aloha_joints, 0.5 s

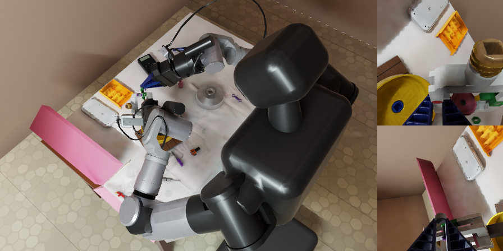R joints -44 -39 26 -110 -46 56 2, 519 -22 260, 67 53 -52, -29 -45 -84, 13. L joints -46 35 -42 -118 18 83 -26, 475 42 191, 71 -17 -69, 49 -58 65, 13. Camera -42 415 1153, 32 -39 -86, -78 -62 -1
[-0.805, 0.613, -0.728, -2.067, 0.317, 1.452, -0.446, 0.13, -0.764, -0.687, 0.453, -1.924, -0.805, 0.982, 0.034, 0.13]

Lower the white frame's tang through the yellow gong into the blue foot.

[-0.805, 0.613, -0.728, -2.068, 0.318, 1.453, -0.446, 0.00, -0.595, -0.624, 0.365, -1.945, -0.790, 0.845, 0.144, 0.00]
